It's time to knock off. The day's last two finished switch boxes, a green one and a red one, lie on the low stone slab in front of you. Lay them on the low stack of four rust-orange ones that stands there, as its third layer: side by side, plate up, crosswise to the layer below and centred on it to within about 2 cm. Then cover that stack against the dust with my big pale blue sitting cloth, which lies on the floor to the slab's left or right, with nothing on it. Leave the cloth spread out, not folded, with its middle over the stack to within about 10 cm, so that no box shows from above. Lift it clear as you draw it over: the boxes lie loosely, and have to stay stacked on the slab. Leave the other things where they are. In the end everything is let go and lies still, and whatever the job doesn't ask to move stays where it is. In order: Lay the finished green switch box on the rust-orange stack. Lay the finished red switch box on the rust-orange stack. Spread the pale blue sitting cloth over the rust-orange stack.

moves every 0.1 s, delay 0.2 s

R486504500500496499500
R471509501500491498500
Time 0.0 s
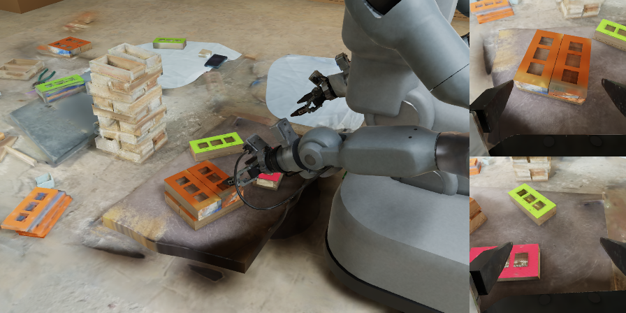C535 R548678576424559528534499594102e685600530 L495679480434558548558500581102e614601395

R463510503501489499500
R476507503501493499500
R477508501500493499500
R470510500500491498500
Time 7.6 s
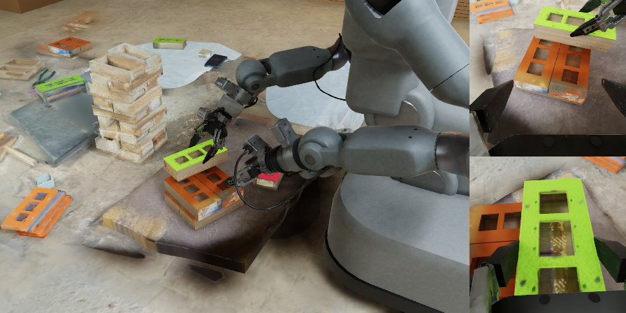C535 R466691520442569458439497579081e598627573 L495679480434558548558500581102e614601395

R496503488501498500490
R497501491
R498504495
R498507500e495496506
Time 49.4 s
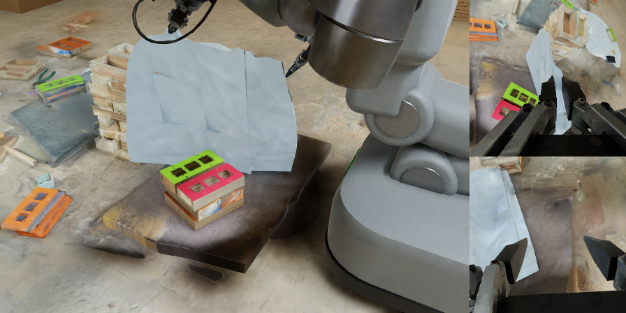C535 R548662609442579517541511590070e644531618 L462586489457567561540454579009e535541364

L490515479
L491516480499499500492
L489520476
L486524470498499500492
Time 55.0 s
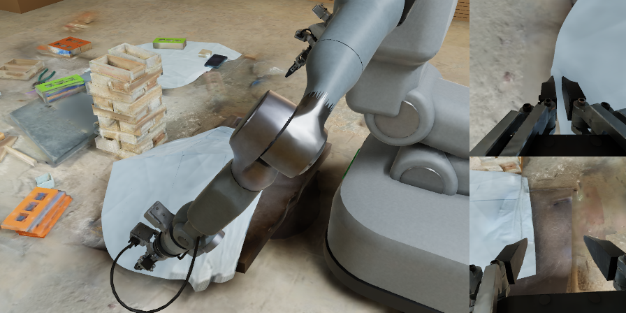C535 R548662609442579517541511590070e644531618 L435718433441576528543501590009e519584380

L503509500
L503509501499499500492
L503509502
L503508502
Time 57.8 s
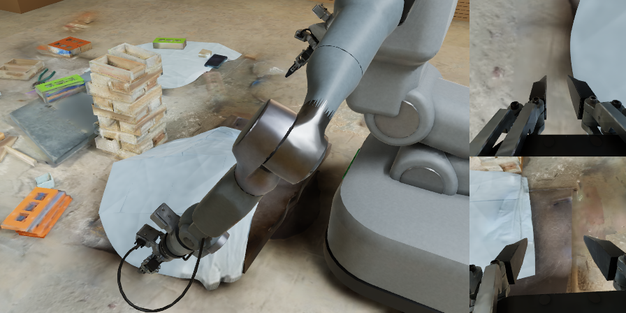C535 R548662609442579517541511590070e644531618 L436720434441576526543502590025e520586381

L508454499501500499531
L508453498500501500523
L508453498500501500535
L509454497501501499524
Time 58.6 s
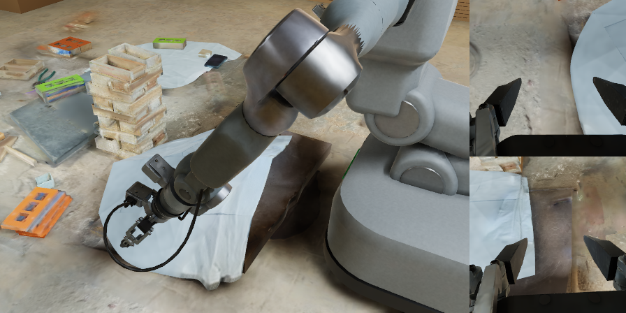C535 R548662609442579517541511590070e644531618 L438681427440576526543503590092e523552369

L503501503
hold
hold
hold
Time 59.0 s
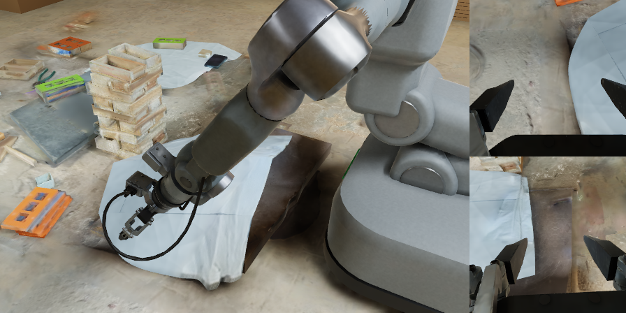C535 R548662609442579517541511590070e644531618 L439676427440576526543503590101e524547368

hold
hold
hold
hold
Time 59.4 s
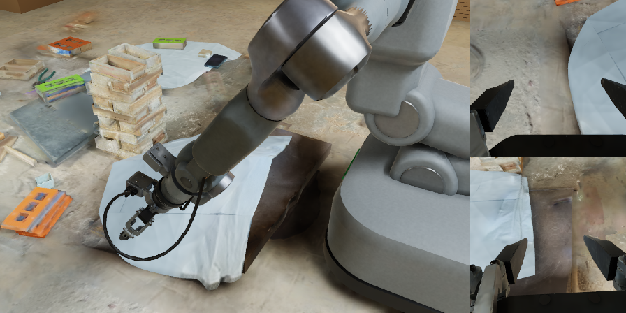C535 R548662609442579517541511590070e644531618 L439677427440576526543503590101e524547368

hold
hold
hold
hold
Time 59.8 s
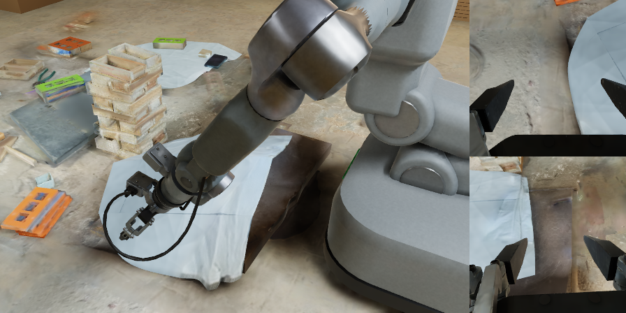C535 R548662609442579517541511590070e644531618 L439677427440576526543503590101e524547368

hold
hold
hold
hold
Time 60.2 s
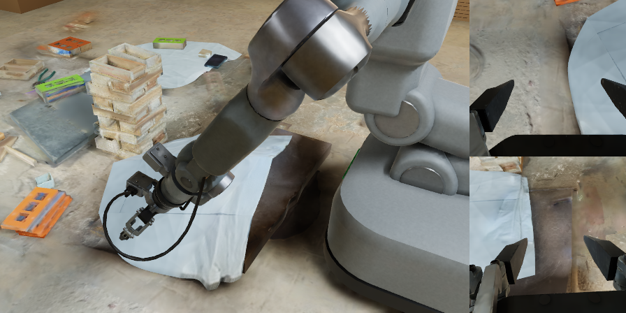C535 R548662609442579517541511590070e644531618 L439677427440576526543503590101e524547368

done
